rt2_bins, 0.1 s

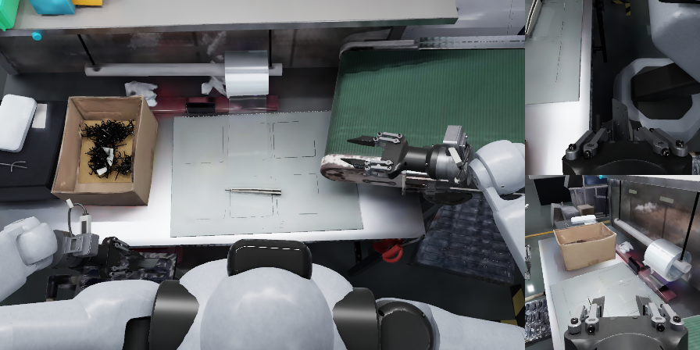R 368 -170 262, 31 82 -47, 93 -36 -2, 47. L 145 297 51, 4 -51 -86, -100 -6 -1, 22. Camera -18 10 1116, 35 0 -94, 4 -100 1

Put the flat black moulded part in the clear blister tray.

0 128 132 125 126 129 130 123 123 134 125 128 128 129 255
